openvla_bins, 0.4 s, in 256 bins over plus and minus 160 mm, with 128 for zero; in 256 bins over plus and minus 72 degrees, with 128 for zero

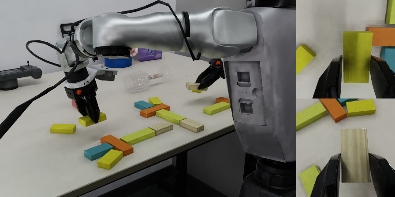R 154 -42 1069, -75 65 10, -14 -31 94, 30. L -134 43 840, 20 86 47, 67 23 -70, 29. Camera 386, 0 -94 -34

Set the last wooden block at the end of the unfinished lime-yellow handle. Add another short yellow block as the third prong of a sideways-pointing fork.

126 143 111 130 90 109 0 125 142 112 129 161 139 0
